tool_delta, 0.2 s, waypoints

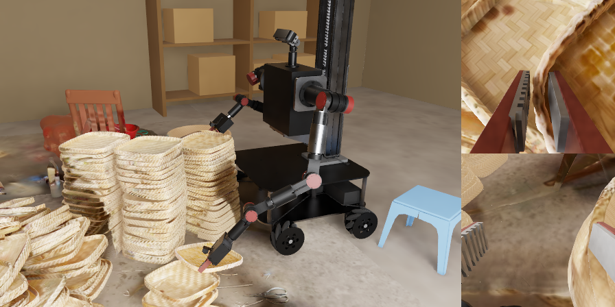R -129 712 2227, -71 65 -26, -34 1 94, 70. L -114 982 1357, -66 73 -13, 7 24 97, 12. Camera 1088, 0 34 94, 100 0 0

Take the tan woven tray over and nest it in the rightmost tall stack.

R500500500500500500500 L501498490501499499488
